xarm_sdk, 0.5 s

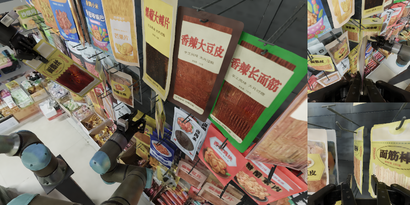R 452 42 1142, 95 28 -14, 28 -96 0, 42. L 243 346 1419, 45 -40 -80, -67 -74 0, 2. Camera 93 -370 1816, 50 45 -73, 67 -74 1
right.set_servo_cartesian([451.6, 42.2, 1142.0, -179.9, -82.0, 16.1])
right.set_gripper_position(407)
left.set_servo_cartesian([243.1, 345.9, 1418.8, -179.8, -37.1, -42.3])
left.set_gripper_position(23)

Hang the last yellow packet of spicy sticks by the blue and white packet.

right.set_servo_cartesian([527.2, 63.4, 1126.1, -180.0, -82.0, 16.1])
right.set_gripper_position(408)
left.set_servo_cartesian([243.1, 345.8, 1418.8, -179.7, -37.1, -42.4])
left.set_gripper_position(0)
